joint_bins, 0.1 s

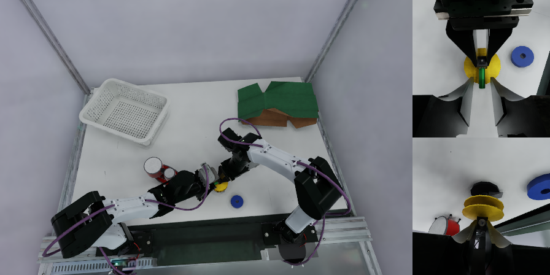R joints 37 96 65 -56 -12 100, 206 -68 69, -10 20 -98, -89 -45 0, 17. L joints -59 83 29 30 5 3, 188 -30 79, 39 -82 -42, -90 -43 0, 31. Camera -85 13 959, 48 -3 -88, -6 -100 0

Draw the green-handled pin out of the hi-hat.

128 128 128 128 128 128 1 128 128 128 128 128 128 72
